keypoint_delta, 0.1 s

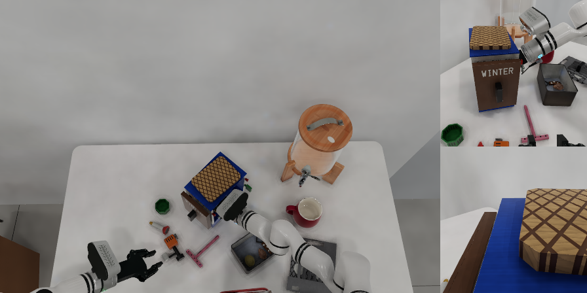R -56 1243 434, -64 50 58, 67 0 74, 25. L -195 1140 199, 67 63 39, 55 -7 -83, 31. Camera 1328, -1 90 44, 100 1 0

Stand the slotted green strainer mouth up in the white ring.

R519487484497501496503501503 L511509538463525528462526495
